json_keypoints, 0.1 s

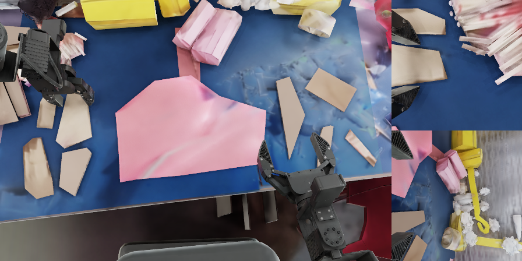R 369 -216 126, 95 16 -28, 16 -99 0, 108. L 488 308 11, 0 0 -100, 4 -100 0, 69. Camera 149 1 854, 29 -1 -96, 0 -100 1
{"right": {"points": [255.9, -235.1, 160.1, 359.0, -153.0, 126.4, 379.9, -279.2, 125.8]}, "left": {"points": [488.1, 307.9, 130.8, 489.8, 263.6, 10.8, 486.0, 352.3, 10.8]}}

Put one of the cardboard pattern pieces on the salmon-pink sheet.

{"left": {"points": [489.7, 307.8, 132.0, 492.0, 263.1, 11.9, 488.1, 353.0, 12.1]}}
